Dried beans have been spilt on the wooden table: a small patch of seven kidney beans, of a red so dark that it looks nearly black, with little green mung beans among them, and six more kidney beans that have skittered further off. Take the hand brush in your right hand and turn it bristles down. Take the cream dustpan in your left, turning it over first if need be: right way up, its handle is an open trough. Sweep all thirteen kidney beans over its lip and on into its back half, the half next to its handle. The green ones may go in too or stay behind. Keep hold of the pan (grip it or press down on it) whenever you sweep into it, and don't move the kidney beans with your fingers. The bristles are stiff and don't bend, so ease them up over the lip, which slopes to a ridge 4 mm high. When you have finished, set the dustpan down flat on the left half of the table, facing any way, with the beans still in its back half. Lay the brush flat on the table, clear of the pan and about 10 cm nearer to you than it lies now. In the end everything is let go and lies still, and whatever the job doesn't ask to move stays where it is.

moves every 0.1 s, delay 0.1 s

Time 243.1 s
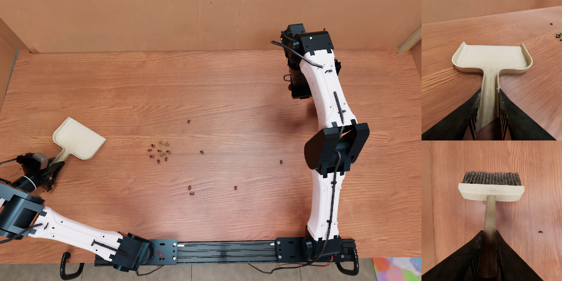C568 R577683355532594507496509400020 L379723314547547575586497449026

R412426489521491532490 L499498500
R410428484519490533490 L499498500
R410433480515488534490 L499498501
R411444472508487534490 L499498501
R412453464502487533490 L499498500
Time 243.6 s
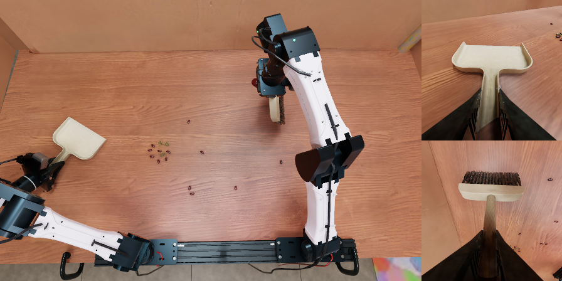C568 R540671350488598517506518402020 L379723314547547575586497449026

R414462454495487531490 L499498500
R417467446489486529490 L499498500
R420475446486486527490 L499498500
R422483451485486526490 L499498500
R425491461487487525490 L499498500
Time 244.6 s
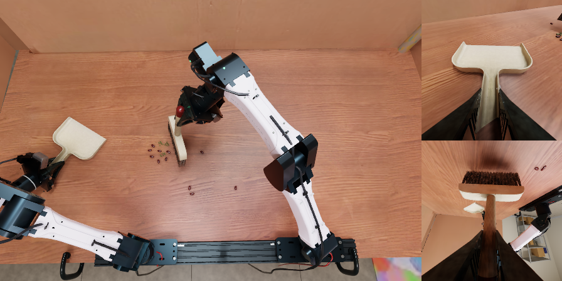C568 R481676325434569471538497407020 L379723314547547575586497449026

R459490476494491515490
R463494476493492513490
R468497480495493511490
R473496483496494510490
R482499487497496506490
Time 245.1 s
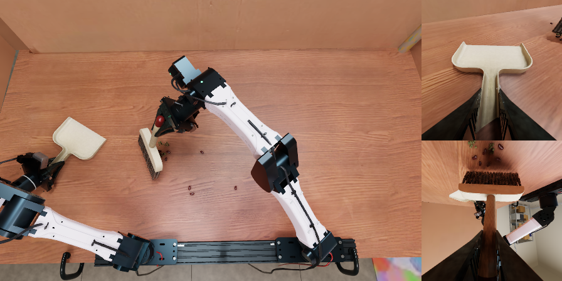C568 R467679319427555459548498412020 L379723314547547575586497449026

R488502491498497502490
R493502493
R494500495502499500490
R496497495504500500490
R497501494504500499490
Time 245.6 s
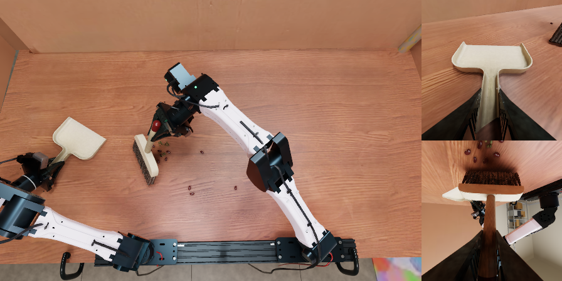C568 R464684318426551455550496413020 L379723314547547575586497448026

R500504493504500497490
R502506493504501494490
R502507493503502493490
R502508494503503493490
R501507495502503492490
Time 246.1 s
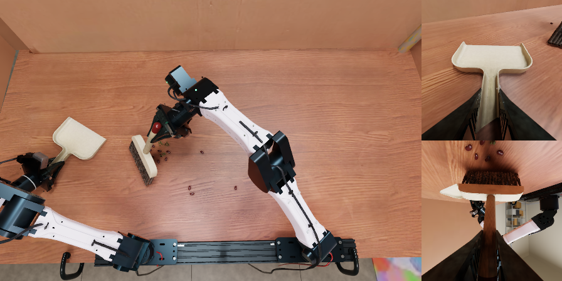C568 R464686317425548454552500415020 L379723314547547575586497448026

R501506495502503491490
R500505496503503492490
R500505496503503492490
R500505496502503492490
R501505495502503491490
R500505496503503492490
R501505497502503492490
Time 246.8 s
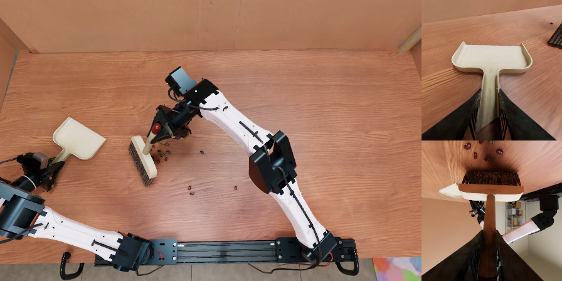C568 R464686317426549454552500415020 L379723314547547575586497448026

R502506500502503493490
R502506503501503495490
R503507504501502496490
R504507505501502497490
R504506505501502497490
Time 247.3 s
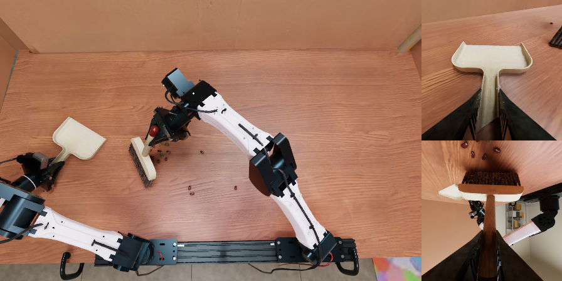C568 R463685315427552456552500414020 L379723314547547575586497448026

R504506505500502497490
R503506505500502497490
R503506505501502497490
R499499501
R495492498
R495492499
R495494501
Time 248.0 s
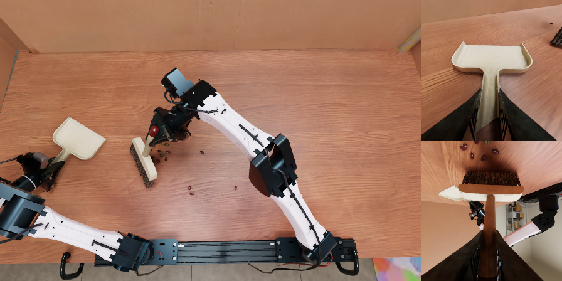C568 R463684314429555457550498414020 L379723314547547575586497448026

R496495502
R497496502
R497496502499499503490
R497496501499499503490
R496497501499499503490
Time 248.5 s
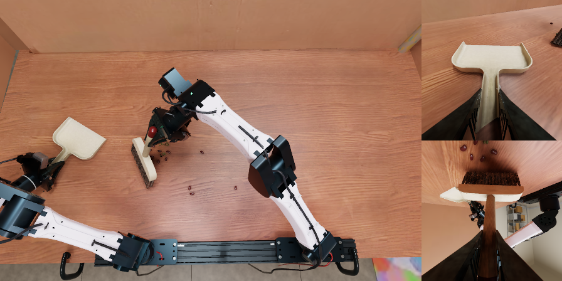C568 R463684314429557458549497413020 L379723314547547575586497448026

R495498500500498504490
R496497500500498504490
R496498499500498504490
R497498499500498504490
R498498498500498503490
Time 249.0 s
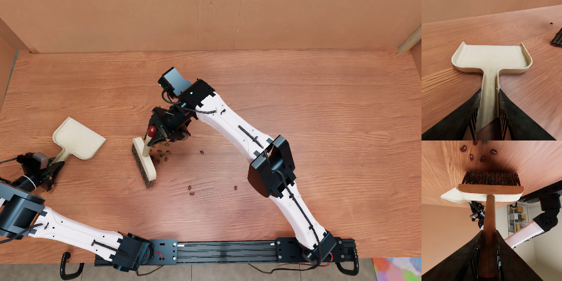C568 R463684314429557458549496413020 L379723314547547575586497448026

R498498498500498503490
R499498498500498503490
R499499499
R500499498
R500498498
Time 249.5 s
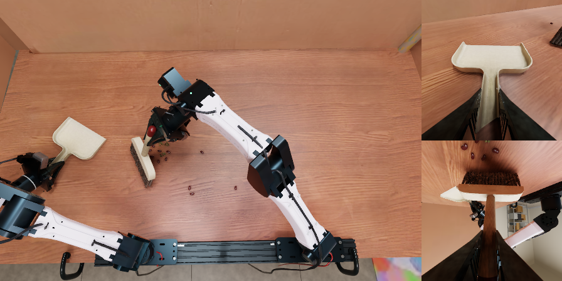C568 R462684315429556458550498413020 L379723314547547575586497448026

R500498498
R500498498
R500498498
R500499500
R499500501501500501490
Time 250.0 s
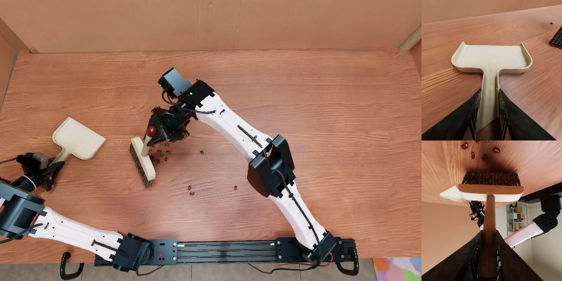C568 R462684315428555457550498414020 L379723314547547575586497448026

R501505502502501500490
R504509503503501499490
R515507506503503495490
R523507509505505491490
R530506513506508488490
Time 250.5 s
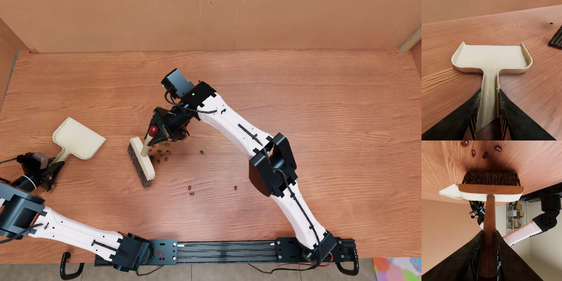C568 R463685315426551456551500414020 L379723314547547575586497448026

R536505518507510487490
R542505524507513485490
R545504528507515484490
R548505530508517482490
R549505529508517480490
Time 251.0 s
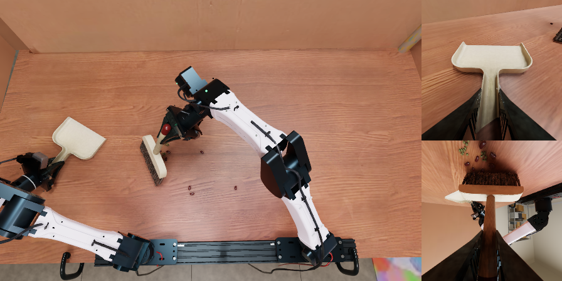C568 R474684317427556461546498411020 L379723314546547575586497449026

R550506529508518478490
R551506528508518476490
R553507527509518475490
R555508527509517475490
R557508526509517474490
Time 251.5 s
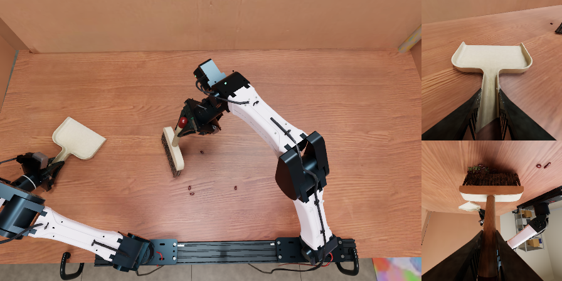C568 R487682322431566472534496406020 L379723314546547575586497449026

R558508526509517474490
R560509526509518476490
R561508527509518478490
R565508525508519481490
R567507522506520484490
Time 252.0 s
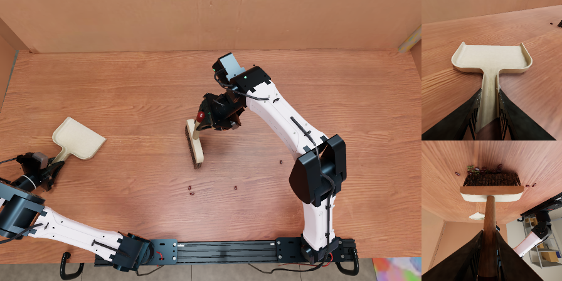C568 R502682327437576484522497402020 L379723314546547575586497449026

R569506518505520486490
R570506515504520487490
R570506511503519488490
R569507508502519488490
R568507504502519488490
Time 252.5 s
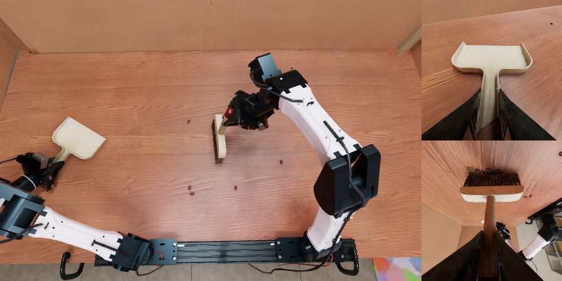C568 R522682330436577496503497400020 L379723314546547575586497449026

R567507501501519488490
R568507498501520487490
R568507495500520487490
R566507492499521488490
R565507490499521488490
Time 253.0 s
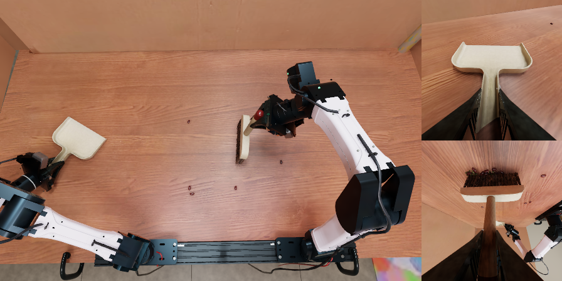C568 R542682327437577508483497401020 L379723314546547575586497449026

R561507487498520488490
R558507486498520488490
R553507485497519489490
R549507484497518489490
R544508483496516489490
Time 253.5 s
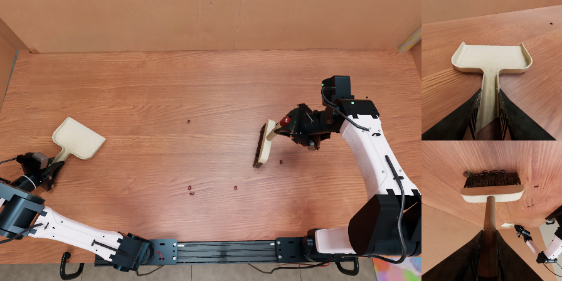C568 R558682323440578520465497406020 L379723314546547575586497449026

R541508482496515489490
R534504484494513490490
R528501485493512490490
R520493489494509490490
R516485492494508491490
